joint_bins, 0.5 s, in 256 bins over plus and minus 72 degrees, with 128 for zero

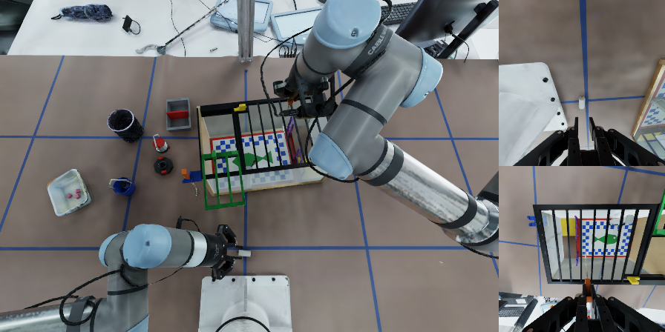R joints 45 -45 104 -103 106 231, 576 -135 283, 31 4 -95, -12 99 0, 12. L joints -10 -112 -106 -129 -100 -173, 190 17 85, -4 -53 -85, 99 -10 1, 25. Camera 186 -8 796, 35 -2 -94, -1 -100 1

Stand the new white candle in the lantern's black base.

128 128 128 128 128 128 0 128 128 128 128 128 128 72
